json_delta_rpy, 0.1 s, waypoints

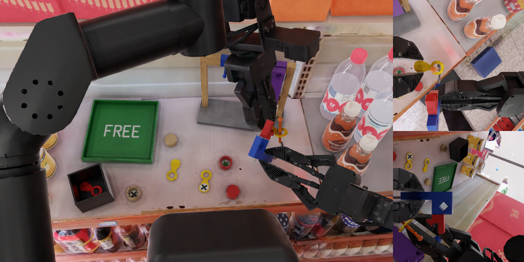R 316 -108 179, 56 79 -25, 78 -40 48, 14. L 394 -103 180, -38 -24 -89, -78 60 16, 21. Camera 1 -2 852, 49 4 -87, 2 -100 -4

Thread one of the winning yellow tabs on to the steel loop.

{"right": {"position": {"x": 0.1, "y": -0.1, "z": 0.4}, "rotation": {"roll": -0.5, "pitch": 0.1, "yaw": 0.5}, "grip": 0.00}, "left": {"position": {"x": -5.2, "y": 0.5, "z": -13.7}, "rotation": {"roll": -0.1, "pitch": 0.1, "yaw": -0.1}, "grip": 0.33}}
